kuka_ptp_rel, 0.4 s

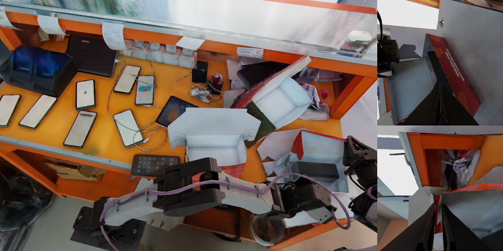R joints -25 92 19 70 -44 88, 368 -356 185, 95 32 -4, -4 -2 -100, 11. L joints -74 141 101 6 -28 72, 249 -281 83, 64 -58 -49, -38 32 -87, 0. Camera -97 37 812, 54 12 -83, 22 -97 0

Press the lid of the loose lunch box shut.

R: PTP_REL {A1 -0.12, A2 1.70, A3 -0.39, A4 2.07, A5 -0.11, A6 0.05}
R: GRIP(10.0)
